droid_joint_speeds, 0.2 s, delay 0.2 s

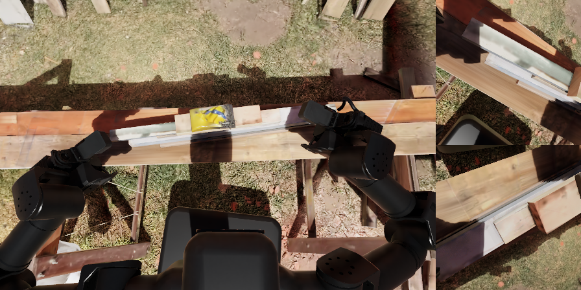R joints -30 -61 24 -133 11 76 85, 428 -276 175, 29 30 -91, 90 -40 16, 105. L joints 18 72 26 -144 12 76 -72, 354 350 164, 32 -27 -91, -84 -52 -14, 105. Camera 158 13 1015, 26 -1 -97, -2 -100 0

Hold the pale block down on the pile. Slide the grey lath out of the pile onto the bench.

[-0.60, 0.07, 0.70, 0.15, 0.07, -0.04, 0.09, 0.00, -1.49, 0.35, -1.60, 0.16, 0.40, -0.09, 0.31, 0.00]
